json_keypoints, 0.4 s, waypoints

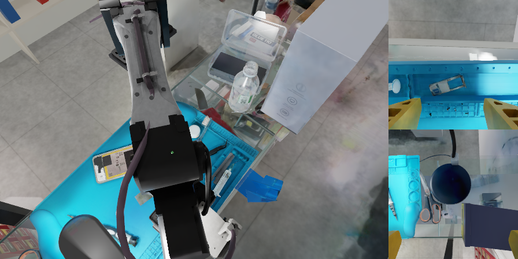R 276 -355 313, 50 0 -86, -1 -100 0, 94. L 448 12 41, 20 -1 -98, 4 -100 2, 55. Camera 493 -36 560, -29 35 -89, 76 65 1
{"right": {"points": [215.2, -354.6, 417.2, 276.0, -297.9, 313.5, 275.1, -411.8, 313.3]}, "left": {"points": [424.1, 13.0, 158.4, 449.4, -26.1, 41.5, 446.4, 49.4, 40.1]}}

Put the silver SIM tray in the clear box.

{"right": {"points": [215.3, -354.5, 417.3, 276.2, -297.8, 313.8, 275.2, -411.8, 313.5]}, "left": {"points": [429.1, 21.8, 122.4, 454.3, -15.2, 4.7, 450.0, 61.1, 4.6]}}
